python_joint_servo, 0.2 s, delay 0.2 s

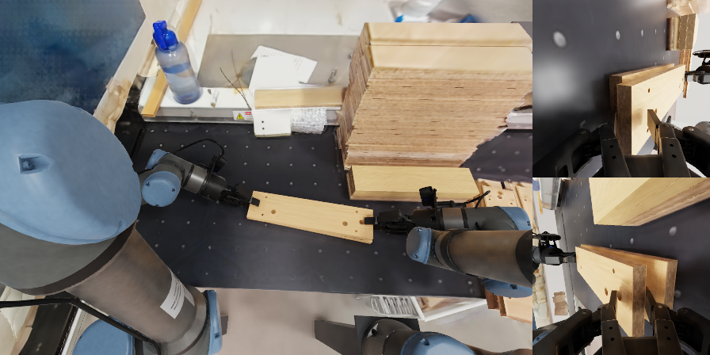R joints -103 -105 -148 -22 148 -8, 318 -280 53, 14 84 -53, -8 -53 -85, 35. L joints -72 -107 -135 -65 41 43, 374 70 33, -14 -84 -52, -8 -52 85, 40. Camera 78 4 742, 48 4 -87, 5 -100 -1
right.servo_j([-1.802, -1.832, -2.591, -0.392, 2.583, -0.141])
right.gripper.move(0.035)
left.servo_j([-1.261, -1.861, -2.348, -1.139, 0.714, 0.755])
left.gripper.move(0.040)

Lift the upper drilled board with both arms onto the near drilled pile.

right.servo_j([-1.786, -1.840, -2.598, -0.351, 2.585, -0.112])
right.gripper.move(0.034)
